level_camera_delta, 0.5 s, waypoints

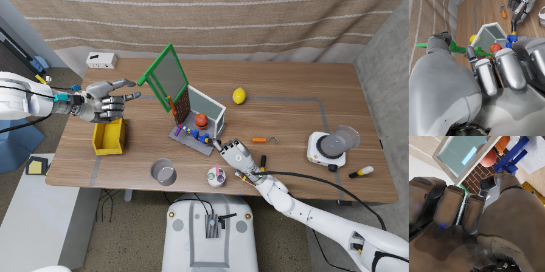R 34 764 327, -43 46 77, 27 89 -37, 16, tips -51 -149 234, -50 -174 235, -26 -143 137, -5 -145 133, 14 -152 126. L -211 486 379, 97 -3 23, 4 100 -2, 31, tips -61 148 217, -60 190 218, -29 154 120, -8 155 117, 11 162 110. Camera 863, -2 91 42, 100 2 0

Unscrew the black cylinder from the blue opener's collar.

R500499502500500500513t497505502i499496501 L500500500500500500502t500500500i500500500
